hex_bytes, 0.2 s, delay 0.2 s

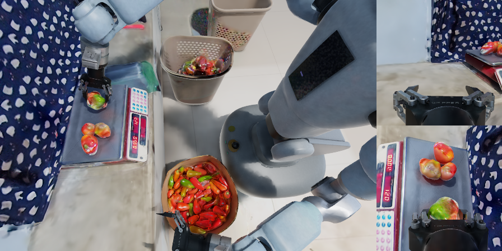R -352 584 349, -35 89 -30, -93 -38 -4, 62. L -113 640 -91, -95 28 17, 17 0 98, 104. Camera 750, 0 92 39, 100 0 0

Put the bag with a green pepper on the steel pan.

7FC80280180080080088C800800800800800800000
